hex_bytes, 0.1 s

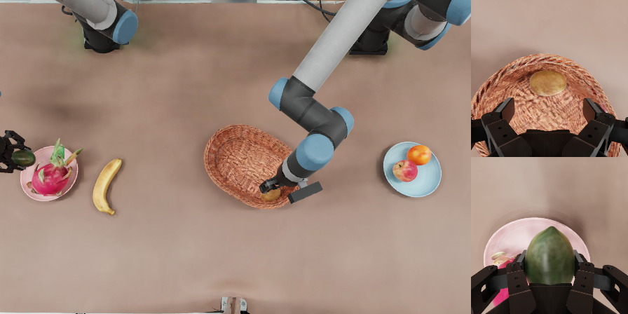R -715 993 292, 15 99 -3, 16 0 99, 50. L 122 957 193, -20 98 -8, -89 -21 -40, 85. Camera 1084, -1 96 29, 100 1 0

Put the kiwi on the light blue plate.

8017FF84F800800800DE07FF7FC87B80080080000C
